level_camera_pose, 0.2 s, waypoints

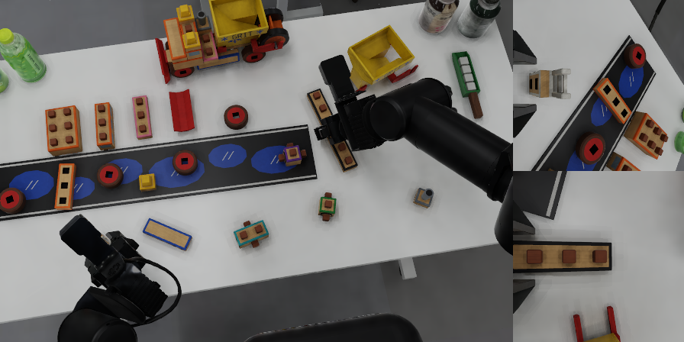R 161 1094 450, -13 94 31, 92 0 38, 45. L -286 1033 182, -48 77 43, 67 0 74, 41. Camera 1113, 0 95 31, 100 0 0
R540773362487594531592500538045 L429758296452577543567500574041

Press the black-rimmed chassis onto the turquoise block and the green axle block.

R540774362487594531592500538046 L430757295452577543567500574041
